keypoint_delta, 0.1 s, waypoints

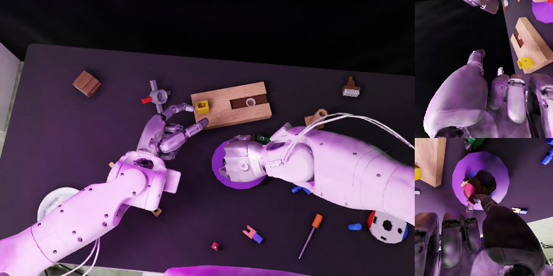R 73 870 168, -6 94 33, 100 8 -3, 6, tips -40 -88 193, -40 -102 194, -24 -78 97, -4 -79 90, 16 -86 80. L -23 787 255, 90 23 38, -43 64 63, 59, tips -51 67 197, -50 138 198, -24 82 99, -5 83 92, 16 87 82. Camera 953, 0 97 26, 100 0 0

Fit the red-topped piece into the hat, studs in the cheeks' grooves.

R499502499507500501495499501t500500500 L500500500498502502502496496t500500500i500499500
